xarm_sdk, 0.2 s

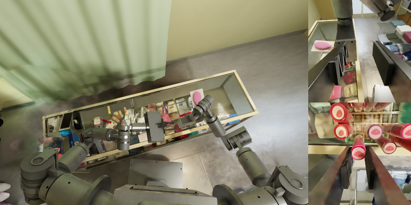R 412 -184 96, 0 0 -100, 36 -93 0, 15. L 341 -59 295, 20 -88 -44, -97 -23 1, 32. Camera 79 51 1272, 38 1 -92, 7 -100 2
right.set_servo_cartesian([412.4, -184.2, 96.0, -179.7, 0.1, 20.9])
right.set_gripper_position(137)
left.set_servo_cartesian([341.3, -58.9, 294.9, 179.1, -64.0, -76.1])
left.set_gripper_position(281)

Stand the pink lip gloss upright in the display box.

right.set_servo_cartesian([412.4, -185.2, 93.1, -179.7, 0.1, 20.9])
right.set_gripper_position(0)
left.set_servo_cartesian([341.2, -59.0, 295.0, 179.1, -64.0, -76.1])
